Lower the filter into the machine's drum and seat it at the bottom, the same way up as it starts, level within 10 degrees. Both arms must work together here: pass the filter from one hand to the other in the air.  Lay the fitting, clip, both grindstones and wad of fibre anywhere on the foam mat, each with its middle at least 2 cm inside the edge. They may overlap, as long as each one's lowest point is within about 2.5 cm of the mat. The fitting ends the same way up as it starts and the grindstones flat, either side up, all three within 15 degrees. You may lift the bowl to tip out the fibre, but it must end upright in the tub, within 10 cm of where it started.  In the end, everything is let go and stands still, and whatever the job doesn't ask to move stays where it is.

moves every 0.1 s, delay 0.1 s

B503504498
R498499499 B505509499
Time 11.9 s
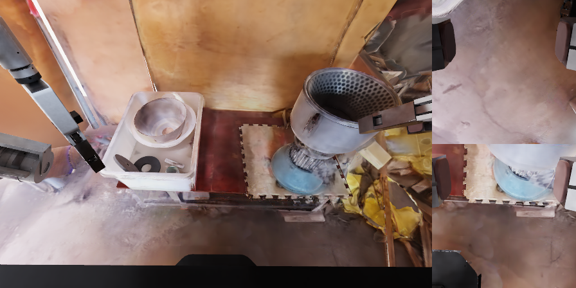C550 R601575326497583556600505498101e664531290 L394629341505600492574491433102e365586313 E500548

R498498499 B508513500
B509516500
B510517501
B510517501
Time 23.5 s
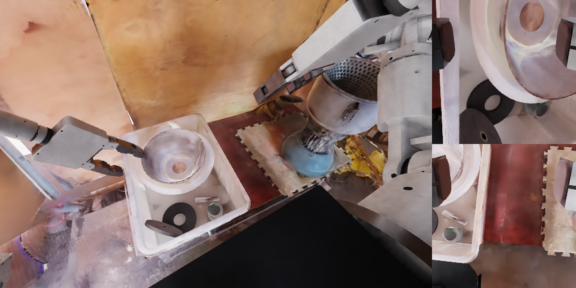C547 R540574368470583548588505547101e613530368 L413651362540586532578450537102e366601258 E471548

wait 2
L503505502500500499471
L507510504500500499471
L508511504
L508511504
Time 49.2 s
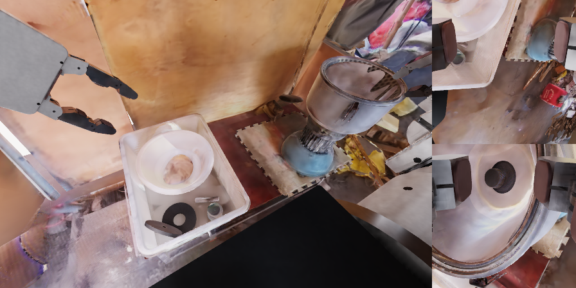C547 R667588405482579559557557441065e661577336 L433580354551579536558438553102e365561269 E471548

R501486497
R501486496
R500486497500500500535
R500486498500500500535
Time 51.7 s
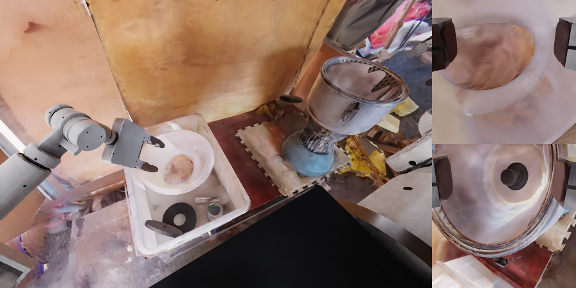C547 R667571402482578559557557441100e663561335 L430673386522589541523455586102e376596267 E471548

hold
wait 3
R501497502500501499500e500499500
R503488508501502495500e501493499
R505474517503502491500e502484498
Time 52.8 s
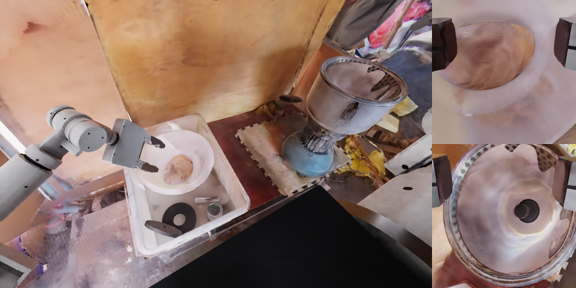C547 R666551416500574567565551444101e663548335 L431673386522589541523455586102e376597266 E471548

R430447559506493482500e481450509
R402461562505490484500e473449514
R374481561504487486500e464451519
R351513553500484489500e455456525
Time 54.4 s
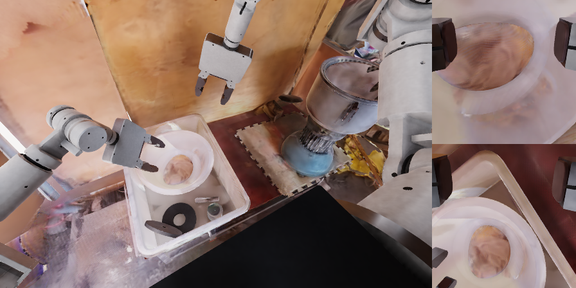C547 R491621425478591537594529483101e595518366 L430673386521589541523454586102e376597266 E471548

R448588422482501503500e455522511
R458590414482501500500e453526509
R471570428486502500500e463523506
R481550446489502500500e473517503
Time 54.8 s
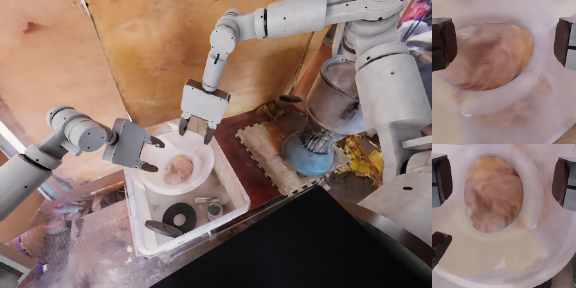C547 R473653395475596516592528474101e580525370 L430673386522589541523455586102e376597266 E471548

R490527469494501500500e485510501
R498511489e494504501
R500502497
hold
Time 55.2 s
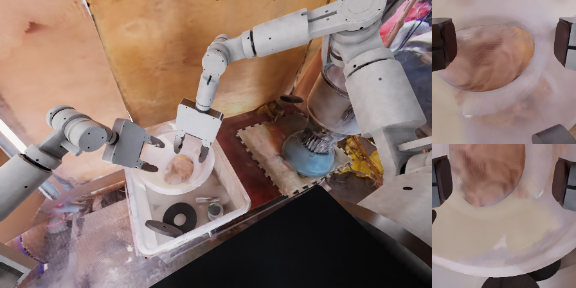C547 R469664383475597508592526471101e574530371 L430673386522589541523455586102e376597266 E471548

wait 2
Re504514505
Re508528509
R498500497e508534509
Re507536508
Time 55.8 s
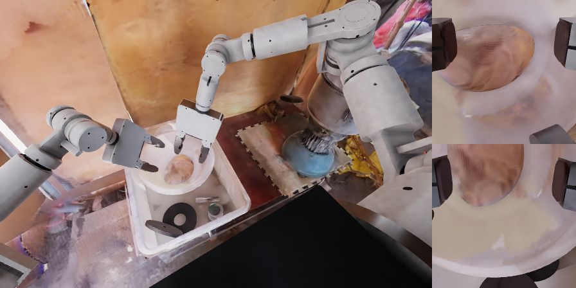C547 R469664383476597508592526472101e576536372 L430673386522589541523455586102e376597267 E471548

R500500503e507539506
R503502504e507539504
R504503506e506539503
R504501505e505538503
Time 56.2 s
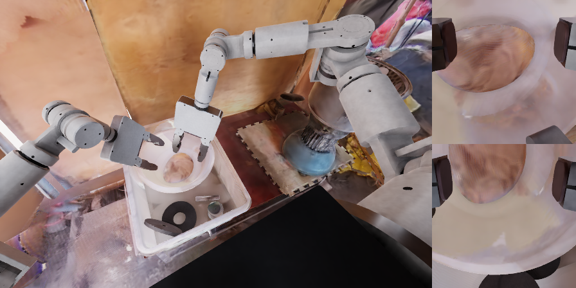C549 R472664377475597508593526473101e580546370 L433673381521589541522454586102e380599262 E471548

R502497503e503535502 L500497500
R501494503e502531501 L500494500
R502493502e501520501 L500492500
R503492500 L500491500
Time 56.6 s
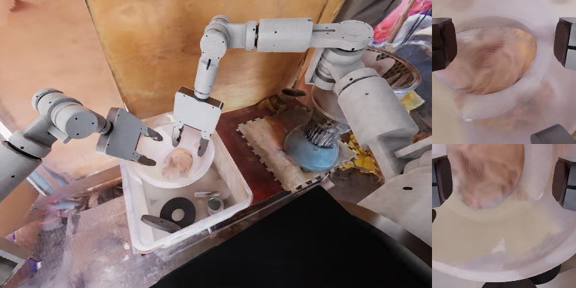C548 R473650380475597508592526471101e583541372 L435659384522588541523454586102e380589266 E471548

R502489501 L500490499
R501491501 L500491499
R501494500 L500493500
R500496500 L500497500
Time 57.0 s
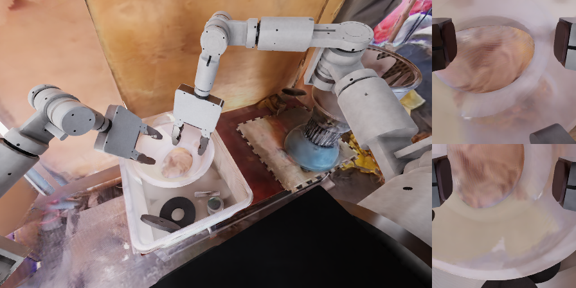C548 R474648380475597508592526471101e583542372 L435656384522588541523454586102e380587266 E471548

R500498500
hold
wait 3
L500505501500500500461
L501511503500500500461
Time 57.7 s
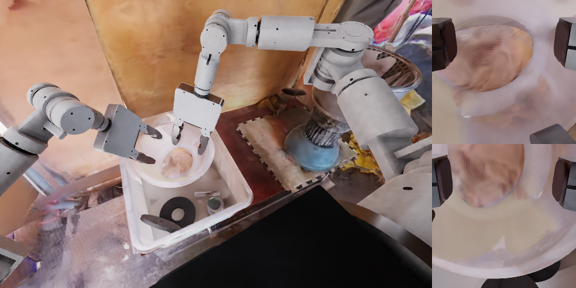C548 R474647380475597508592526471101e583542372 L435656384522588541523454586082e380587266 E471548

L502514504
L501513504500500500505
L501512502499500500505
L502512503499500500466e510507501
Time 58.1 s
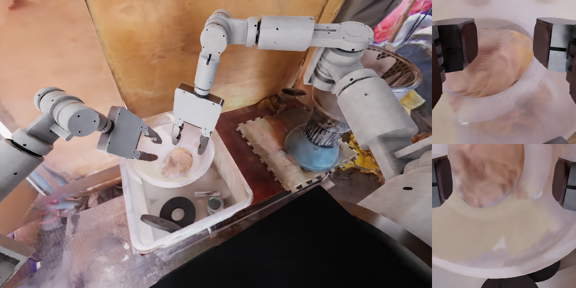C548 R474647380475597508592526471101e583542372 L435659386522588542522454586063e382588267 E471548

L503513505500500500465e510508501
L505513505
L504513505
L504513505
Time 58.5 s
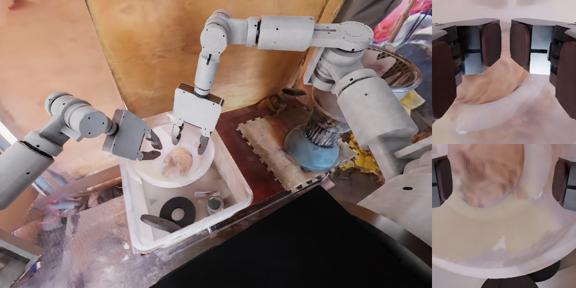C548 R474647380475597508592526471101e583542372 L436664388522588541522454586024e385590267 E471548

L503513505500500500492
L503513505500500500489
L503514505500500500505
L503513505
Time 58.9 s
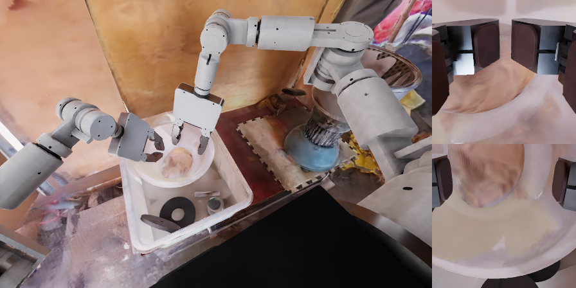C548 R474647380475597508592526471101e583542372 L437670390522588542522454586016e388590268 E471548

L502509502
L501507500
L500509500
L504509498
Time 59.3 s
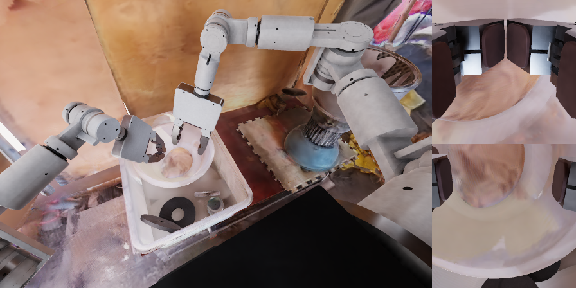C548 R474647380475597508592526471101e583542372 L438673391522588542522454586016e389591268 E471548

L507508497
L507507497
L507506497
L507506497
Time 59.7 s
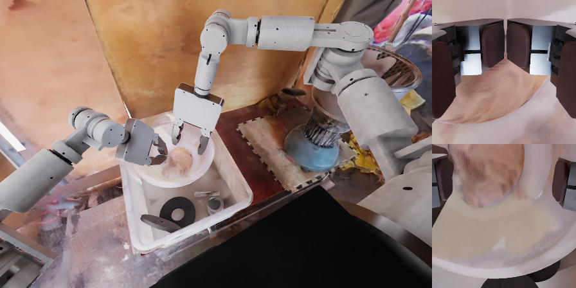C548 R474647380475597508592526471101e583542372 L440677390521588541522454586016e390593267 E471548

L506505498
L505504498
L505503498
L505503498
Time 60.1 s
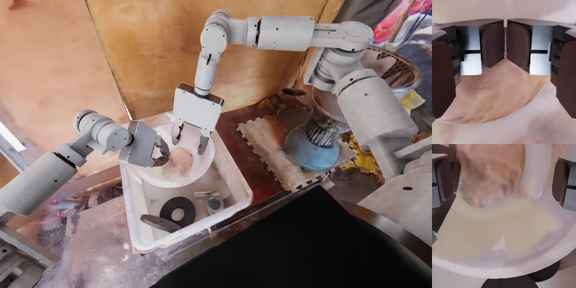C548 R474647380475597508592526471101e583542372 L442678390521588541522454586016e391595267 E471548

L505502499
L504503499e507505499
L504503498e507505499
L505502498
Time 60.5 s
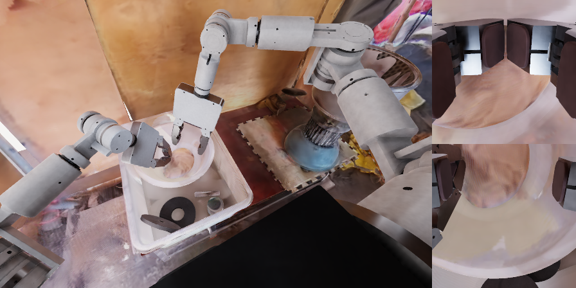C548 R474647381475597508592526471101e583542372 L444679390521588542522454586016e393596267 E471548

L502502499
L502502499
L502502499
L502502499
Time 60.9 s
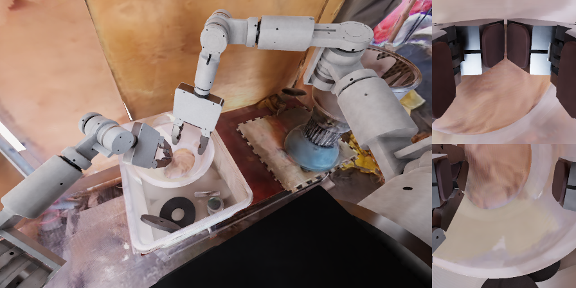C548 R474647381475597508592526471101e583542372 L445679389522588542522454586016e393597266 E471548

L502502499
L502502499
L502502499
L503502499
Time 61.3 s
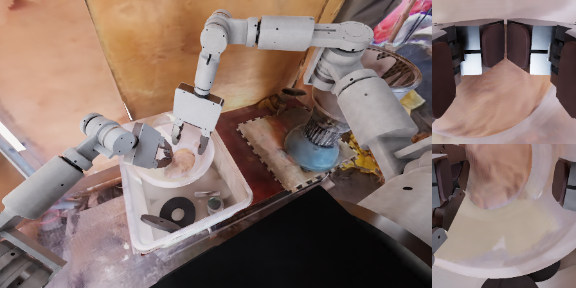C548 R474647381475597508592526471101e583542372 L446680389521588542523454586016e394597266 E471548

L503502499
L502502499
L502502499
L502502499
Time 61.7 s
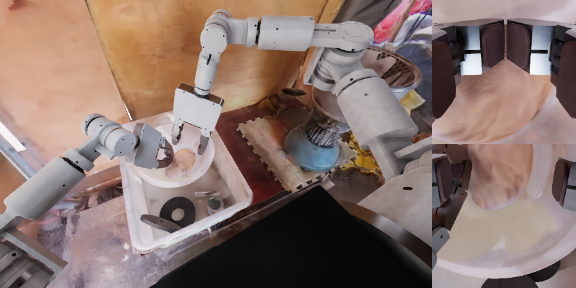C548 R474647380475597508592526471101e583542372 L447680389521588542522453586016e394597266 E471548

L502502499
L502501499
hold
hold
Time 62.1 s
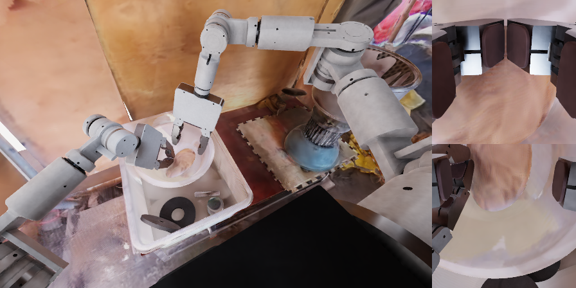C548 R474647381475597508592526471101e583542372 L448680389522588542522453586016e394598266 E471548

hold
hold
L500502499
L501502499
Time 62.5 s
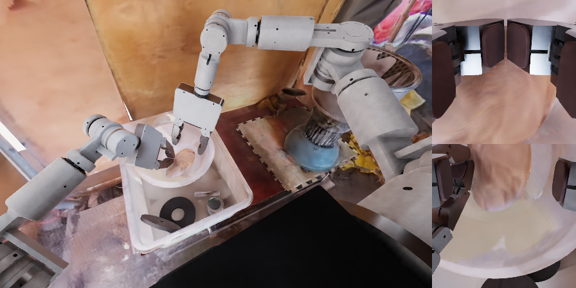C548 R474647380475597508592526471101e583542372 L448680389522588542523453586016e394598266 E471548

L501502500
L502502499
L502502499
L501502499
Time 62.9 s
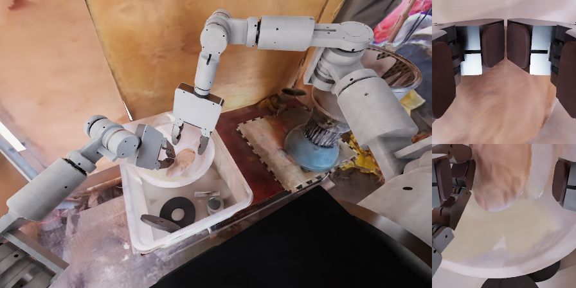C548 R474647380475597508592526471101e583542372 L448680389522588543522453585016e395598266 E471548

L502502499
L502502499
L502502499
L501503499
L502503498
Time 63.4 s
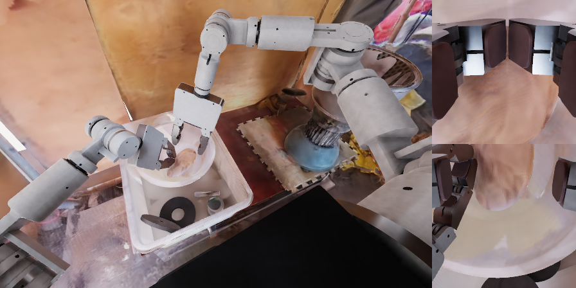C548 R474647380475597508592526471101e583542372 L449681389522588543523453585016e395599266 E471548

L501503499
L500502499e505503500
hold
L501502499
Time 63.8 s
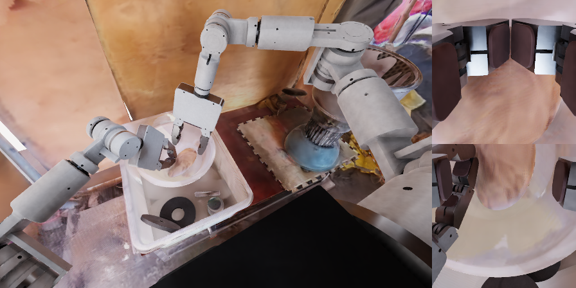C548 R474647381475597508592526471101e583542372 L450681389522588543522453585016e396599266 E471548

hold
hold
R500506501500501500500
R500512502500503500500
R500514502500503500500e497490498
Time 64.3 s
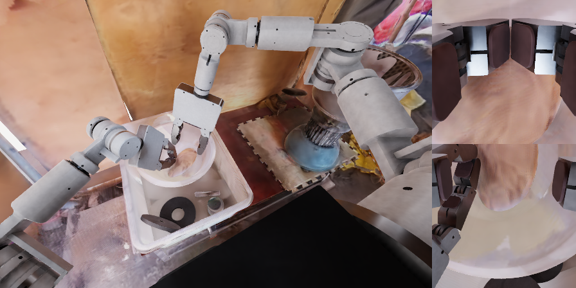C548 R473648381475596509592526470101e583541372 L450681389522588543522453585016e396600265 E471548

R500514501500503500500e497487497
R502511502
R500510502500502499500
R499513502500503500500e494490497
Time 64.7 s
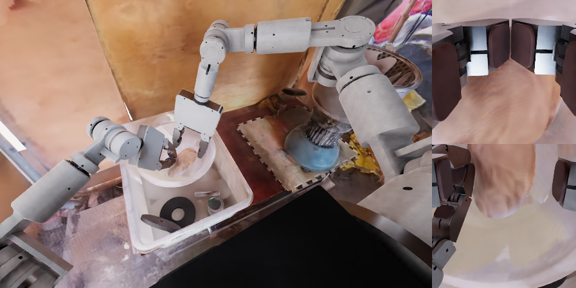C548 R473654381476597510590526466101e582539371 L450681389522588543522453585016e396600265 E471548

R499514501500503500500e495485496
R503515504500503499500
R501510502
R498510501e494490497
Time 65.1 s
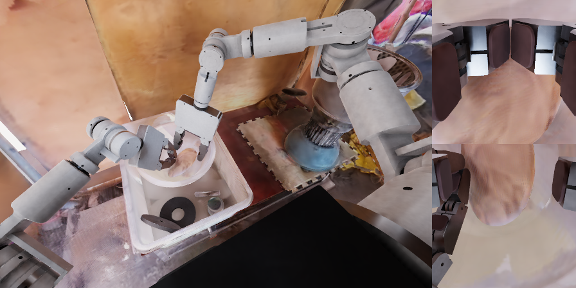C548 R473659382476597510589526463101e580536370 L450681389522588543522453585016e396600265 E471548

R497513501e491487496
R501515504
R498513502
R497514501e490494497
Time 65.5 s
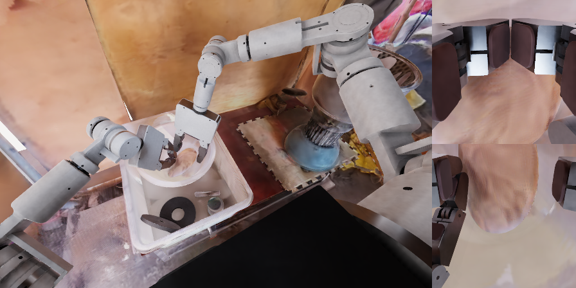C548 R472664383476597510589526462101e577533369 L450681389522588543522453585016e396600265 E471548

R498509500e491486495
R501508503
R499512502
R497514501
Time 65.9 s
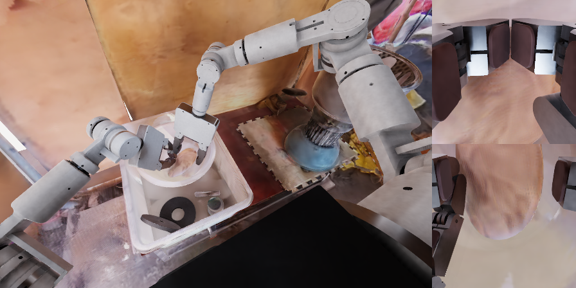C548 R471668383476597510589526462101e573531368 L450681389522588543522453585016e396600265 E471548

R497514501e487493495
R499508501e489486493
R501506503
R498508501
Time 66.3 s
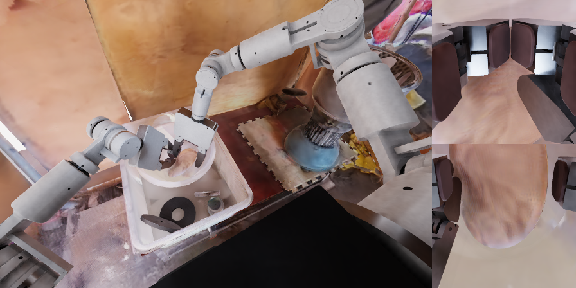C548 R470673384476597510589526462100e569530367 L450681389522588543522453585016e396600265 E471548

R496503502500501500482
R494498503500501500483e489491494
R492496503500500500486e488488493
R495496504501500500481
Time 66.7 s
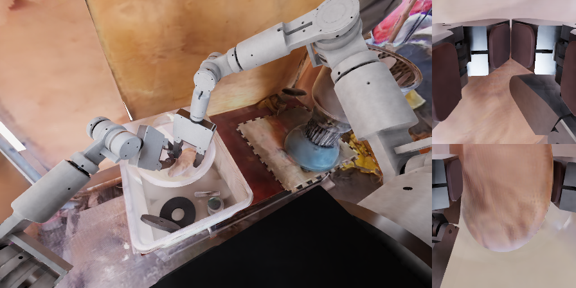C548 R468675384477597510589525461071e567529366 L450681389522588543522453585016e396600265 E471548

R494494504500500500491
R496492502500500500487
R496494502500500500489e494489494 L496497502
R497496501500500500486e493489494 L491493504
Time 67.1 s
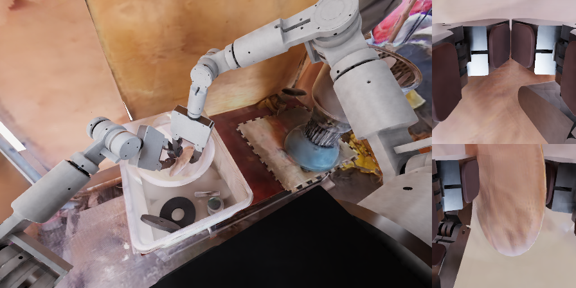C548 R466672385477597510589525461047e565527365 L450681388522588542522453586016e396599265 E471548

R498496503 L489492504
R499496501 L489491505
R499498501 L494494504
R499496500500500500486 L496493500
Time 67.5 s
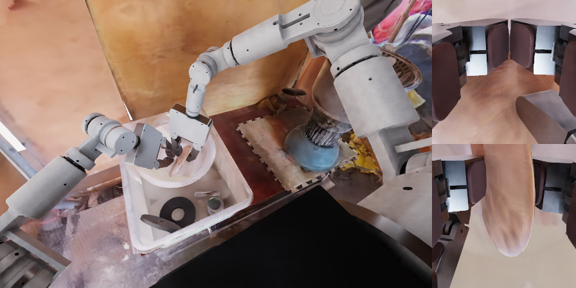C548 R465670386477597510589526462040e563524363 L448680389522588541523454586016e395598266 E471548

R499494500500500500485e496490494 L495490496
R499494501500500500505e495489494 L495487496
R499492503 L495487496
R500496500 L497492498
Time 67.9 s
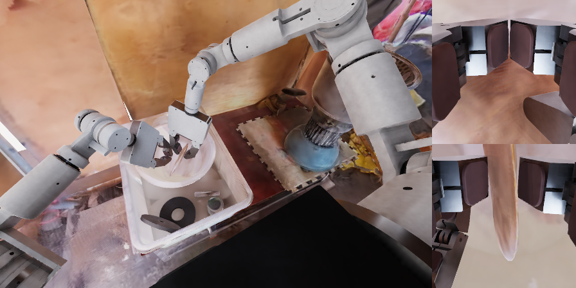C548 R464667386476597510588526461024e562521361 L446675387522588541523454586016e393597266 E471548

R499499500500500500491 L497492498
R498501501500500500491 L496489496
R498502500 L495488496
Re495495496 L495488496
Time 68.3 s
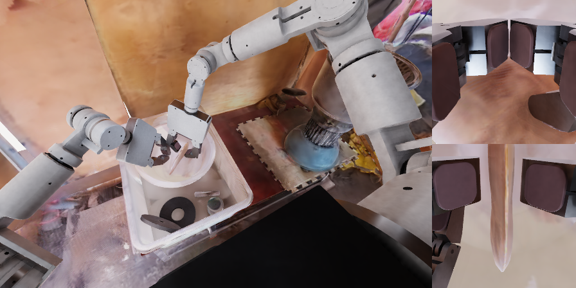C548 R464667386476597511589526461014e561521361 L444671386522588541523454586016e391596266 E471548

R499501500e495494495 L495488496e491494500
R500501501 L496488496e491494500
R500501501 L494488496500500501522
L495488496500500501522
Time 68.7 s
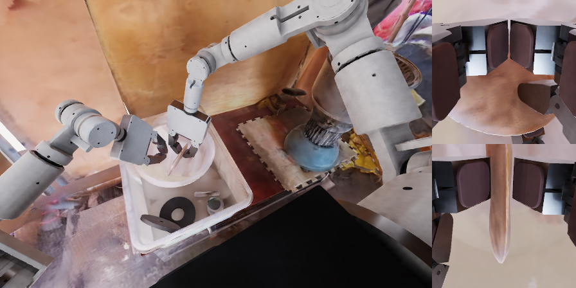C548 R463667386476597510589526461016e560520360 L442666384522588541523454586024e387595266 E471548

L495488496500500500505
L495488496
Re496495496 L495488496
Re496494495 L496487496
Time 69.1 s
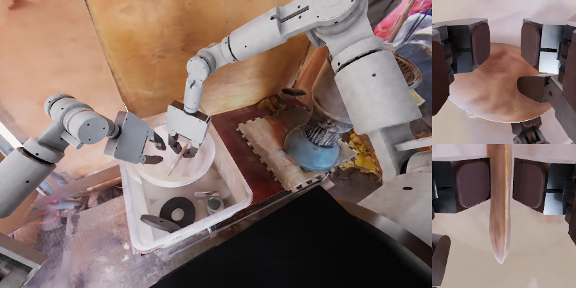C548 R463667386476597510589526461016e560520360 L440661382522589541523455586036e385593266 E471548

L496489497
L496489497501500500527
L495488496500500500524
L495488496500500500505
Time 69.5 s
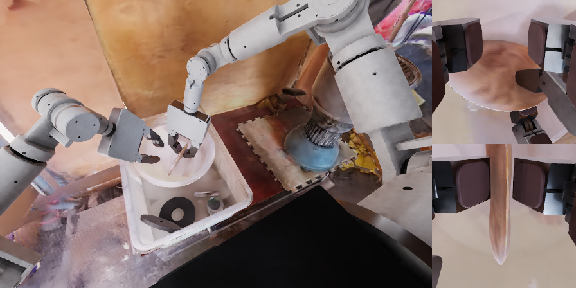C548 R463667387477597511589526462016e559518359 L439656380522588541523454586056e383592265 E471548

L495487496
L496488496
L495488496
Re496495496 L496489497
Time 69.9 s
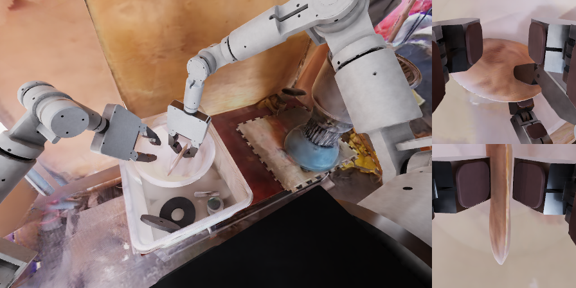C548 R463667387476597510588526461016e559518359 L437651378522588541523454586054e381590265 E471548

R500497500e497493495 L496489497500500500524
R501493501 L495488496500500500523e492492500
R499492500 L495488496500500500505
R499492499 L494487496
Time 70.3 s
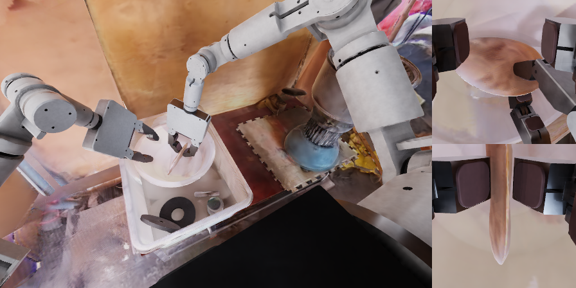C548 R464666387477597511589526461016e558516358 L435646376522588541523454586077e379588265 E471548

R499492500 L495487496
R499493500 L495489497
R499490500 L496490497501500500530
R499487500 L497491497501500500528
